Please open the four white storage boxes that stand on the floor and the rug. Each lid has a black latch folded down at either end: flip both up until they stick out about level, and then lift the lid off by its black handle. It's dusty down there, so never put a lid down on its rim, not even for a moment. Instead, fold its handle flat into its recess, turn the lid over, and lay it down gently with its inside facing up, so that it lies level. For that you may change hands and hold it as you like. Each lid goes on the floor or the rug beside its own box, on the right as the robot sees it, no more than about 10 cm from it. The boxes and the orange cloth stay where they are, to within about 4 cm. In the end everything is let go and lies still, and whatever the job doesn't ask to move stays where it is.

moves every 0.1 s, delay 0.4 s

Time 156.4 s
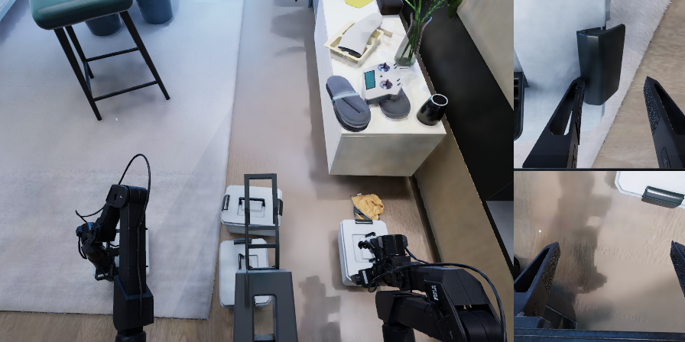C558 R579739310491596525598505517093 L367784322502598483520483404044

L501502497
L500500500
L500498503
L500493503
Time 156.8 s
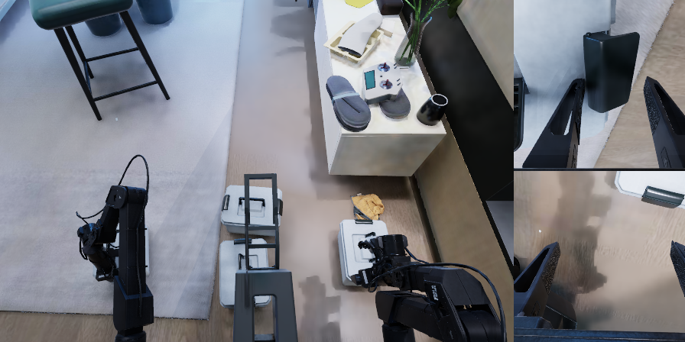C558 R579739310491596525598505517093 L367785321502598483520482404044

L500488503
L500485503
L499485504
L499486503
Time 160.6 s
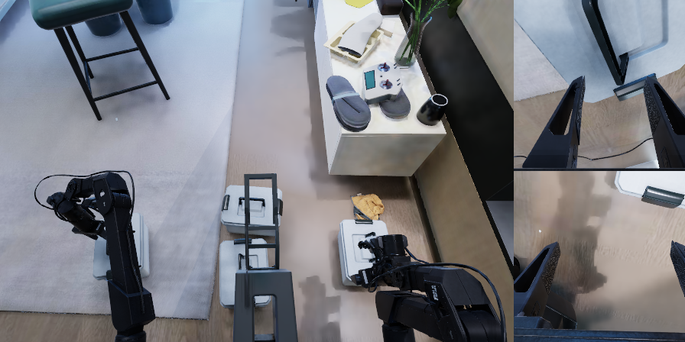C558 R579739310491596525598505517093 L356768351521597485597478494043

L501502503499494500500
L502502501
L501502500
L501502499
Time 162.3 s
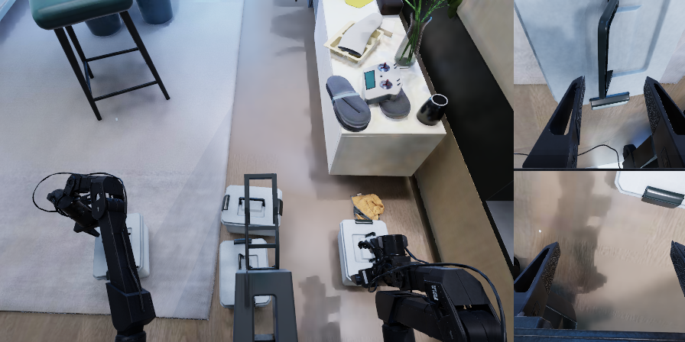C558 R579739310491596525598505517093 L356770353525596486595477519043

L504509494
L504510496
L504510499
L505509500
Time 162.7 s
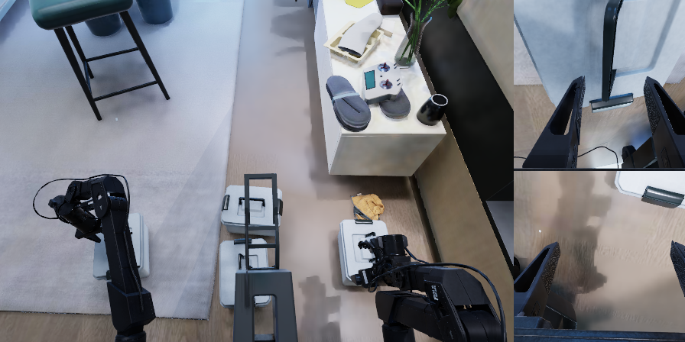C558 R579739310491596525598505517093 L357773350527595487595476519043

L506508502
L507507503
L504504502500501500460
L501501501500501500460
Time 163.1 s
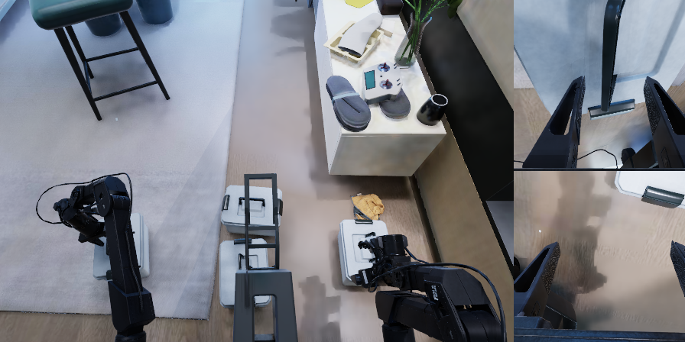C558 R579739310491596525598505517093 L359777348527595487595476520043

L499499501500501501472
L499499501500501501491
L499499500500501501492
L499499500500500501492
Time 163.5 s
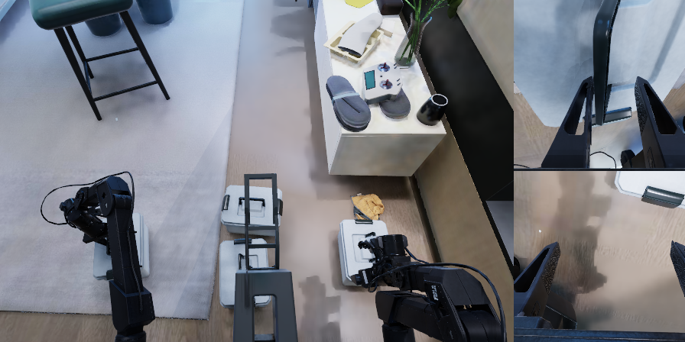C558 R579739310491596525598505517093 L361779349527595487595476520009

L499499501500500501492
L499497501
L499494500
L500492500
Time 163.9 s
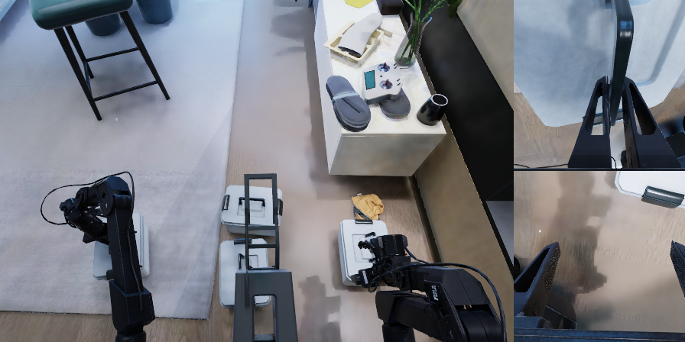C558 R579739310491596525598505517093 L361779349527595487595476520009

L500490501
L500487501
L499485502
L499484502
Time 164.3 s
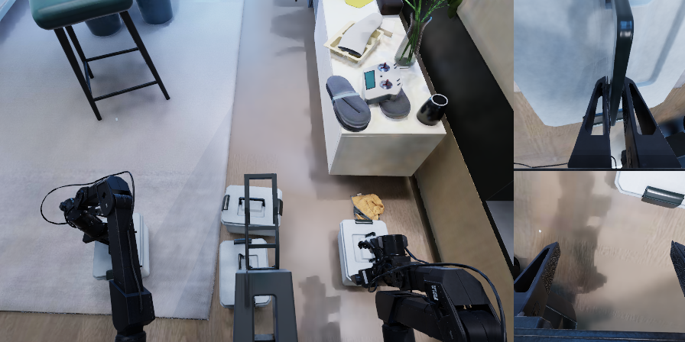C558 R579739310491596525598505517093 L361778349527595486595476520009

L499484502
L500484502
L500484502
L500489502
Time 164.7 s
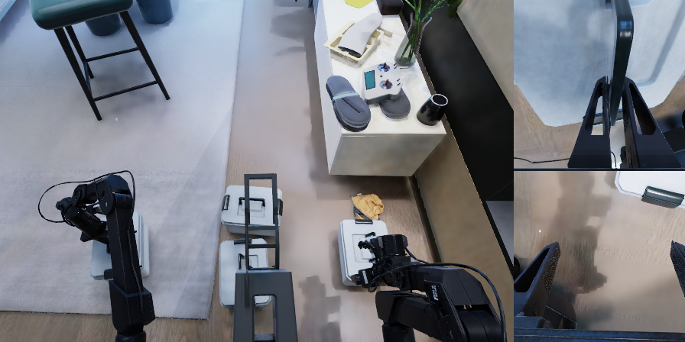C558 R579739310491596525598505517093 L361773348527595485595476520009

L499495502
L500498502
hold
hold
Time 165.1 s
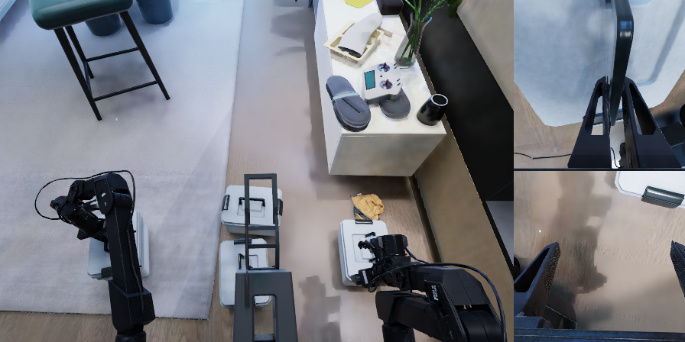C558 R579739310491596525598505517093 L361768348526595485595477520009

hold
hold
hold
hold
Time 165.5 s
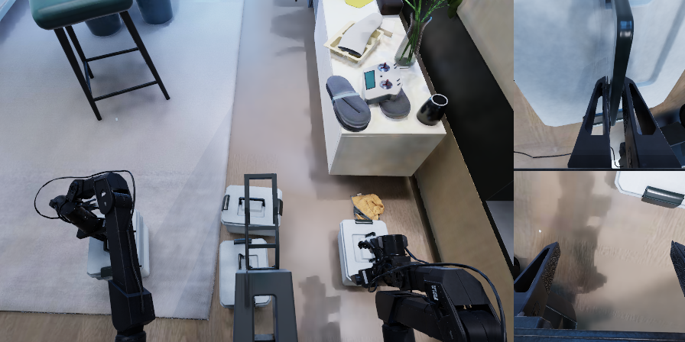C558 R579739310491596525598505517093 L361768349526595486595477520009

hold
L512500501498501498492
L543498503493502493492
L581492503488503487492
L607480499485505483492
L608466491483507482492
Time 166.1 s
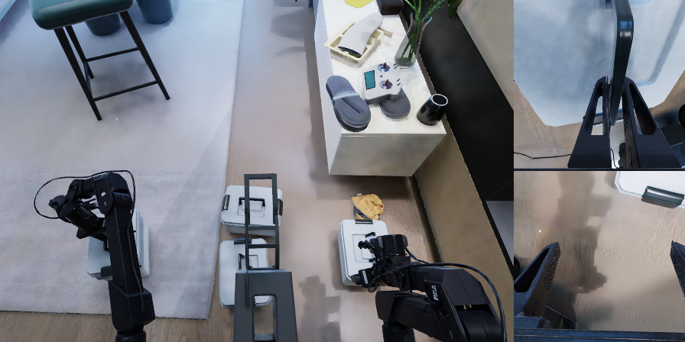C558 R579739310491596525598505517093 L361768349527595486595476520009

L589461486485507484492
L556470487490505489492
L524486492495502495492
L506498496
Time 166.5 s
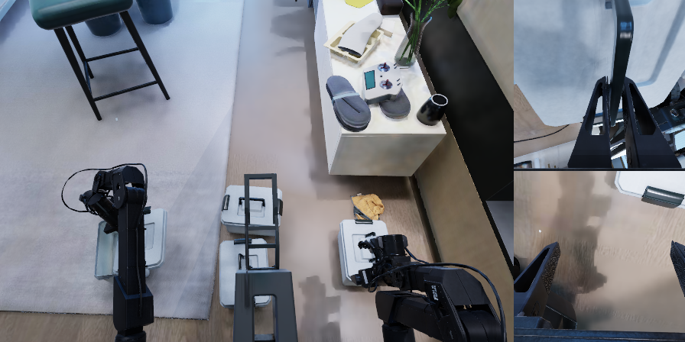C558 R579739310491596525598505517093 L397761349543584466590462520009

L501501497
L501501497
L501501497
L500501497
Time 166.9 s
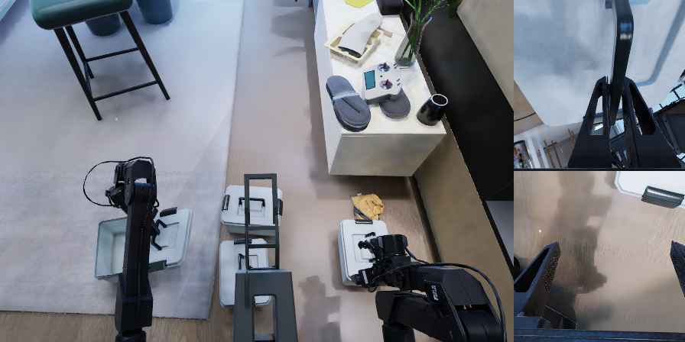C558 R579739310491596525598505517093 L411753347548577458587455518009

hold
hold
L505500499
L516498498498501498492
L530494497497503496492
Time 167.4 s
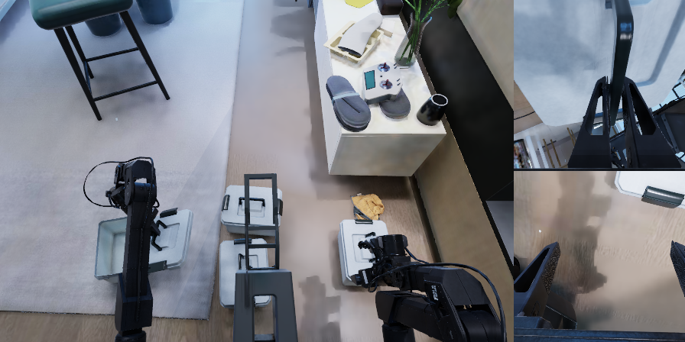C558 R579739310491596525598505517093 L411753346549576457587455519009

L542489497497505495492
L548484496498505494492
L549479495499504494492
L544476495500503494492
L537476495502502494492
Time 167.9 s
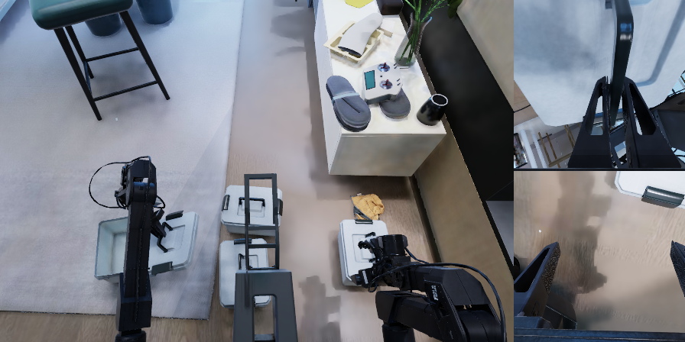C558 R579739310491596525598505517093 L420752345550572452586454521009

L528480496502501495492
L517486497502501496492
L508493499
L502498501
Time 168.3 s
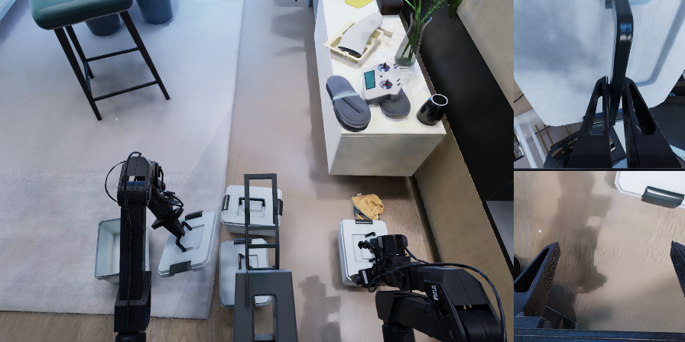C558 R579739310491596525598505517093 L437744343552568449584450520009

L501499501
hold
hold
hold
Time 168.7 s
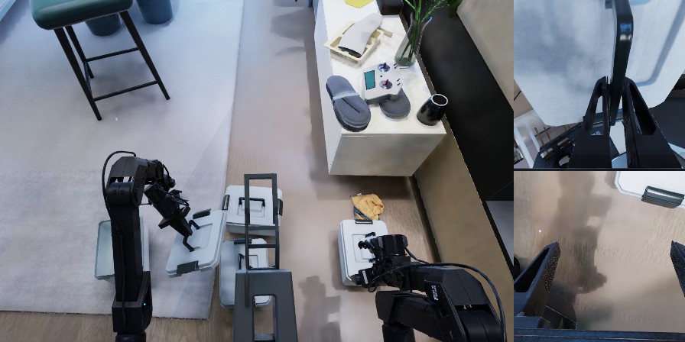C558 R579739310491596525598505517093 L442741342554567449583447518009

hold
R500500502
R498499506500501503500
R494498513499502506500
R489498520498502510500
R486497529499502511500
R482498534498503514500
R479501538497504515500
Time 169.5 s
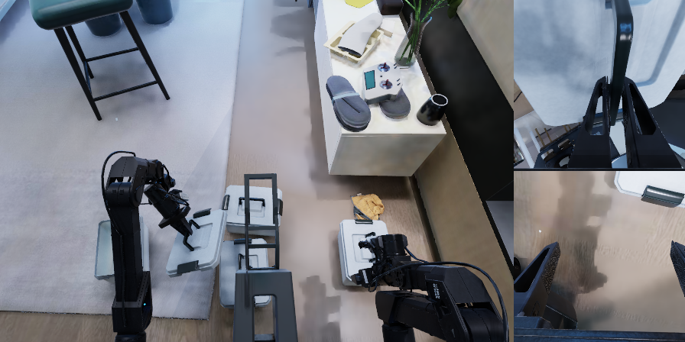C558 R578739311488596523598508515093 L442741342554567450583447518009

R473504541496504518500
R468507543495504519500
R461509544494503520500
R455512543493503520500
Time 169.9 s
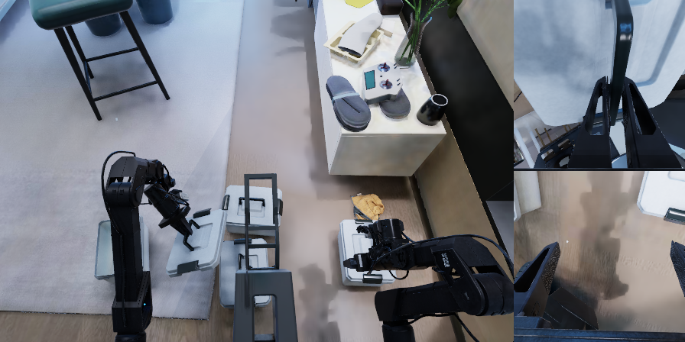C558 R571738323472594521596526510093 L442741342554567450583447518009

R445512540492503522500
R437513535491502521500
R431512529491502520500
R424509522491501521500
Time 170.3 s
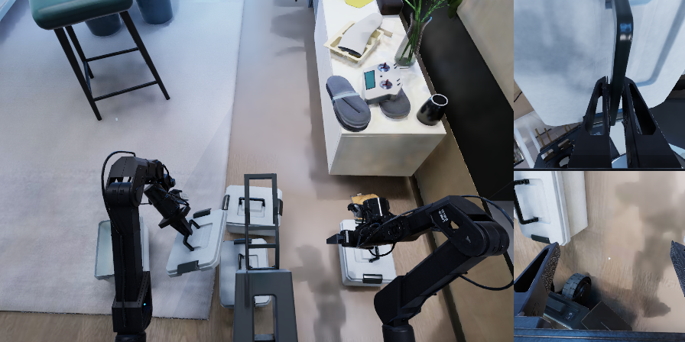C558 R557741339450585516586550501093 L442741342554567450583447518009

R420505514491500520500
R418500506490500519500
R418495498490500518500
R422491491491499516500
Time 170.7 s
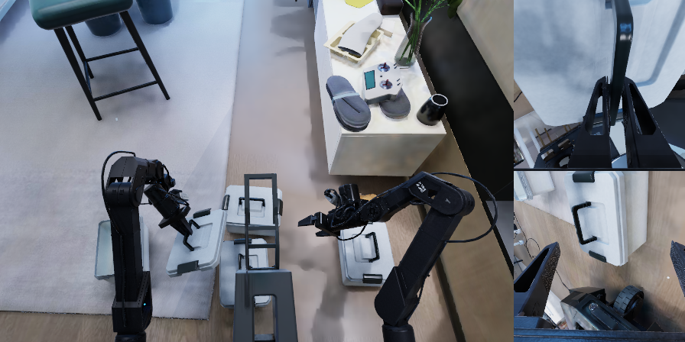C558 R531746351429570508569572489093 L442741342554567450583447518009

R428486486492499515500
R435483484493499513500
R444483483494498511500
R455484484495499509500
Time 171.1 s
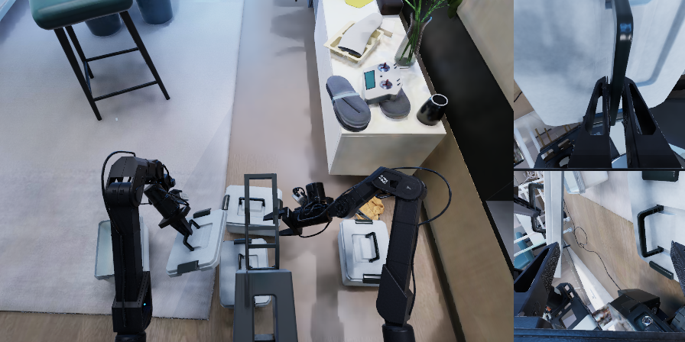C558 R500745350414551500550584478093 L442741342554567450583447518009

R467486488496499507500
R480490493498499504500
R491495498
R497498500
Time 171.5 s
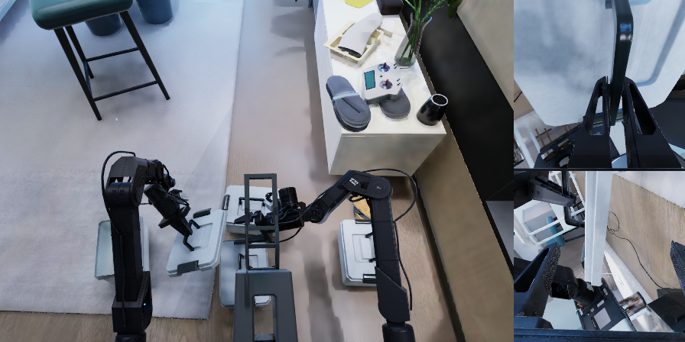C558 R479739344408538494538588470093 L442741342554567450583447518009

hold
hold
hold
hold
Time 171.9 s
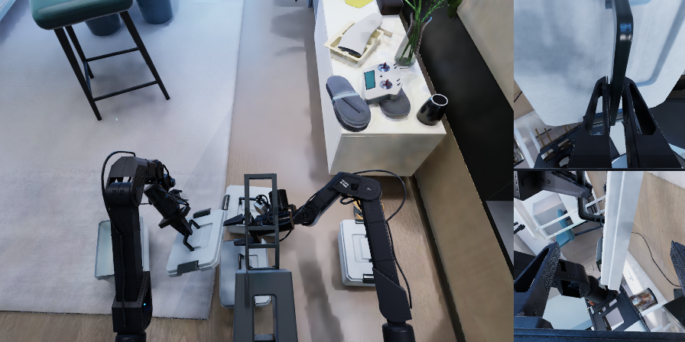C558 R474736342406534493535588469093 L442741342554567450583447518009

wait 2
R495502500500500500474
R491503500500500500474
R491503499500500500485
R492502499
R492502500
R491503501
